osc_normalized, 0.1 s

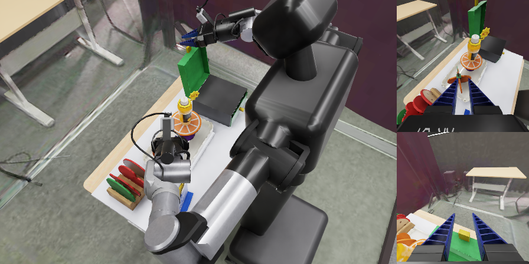R 537 -243 339, 87 40 -30, 40 -91 -8, 44. L 334 140 259, 47 -67 -58, -82 -57 -1, 27. Camera -57 585 1182, 29 -47 -84, -85 -53 0

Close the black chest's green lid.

[-0.018, 0.003, 0.001, 0.003, 0.007, -0.023, 0.13, 0.000, 0.000, 0.000, 0.000, 0.000, 0.000, 0.46]
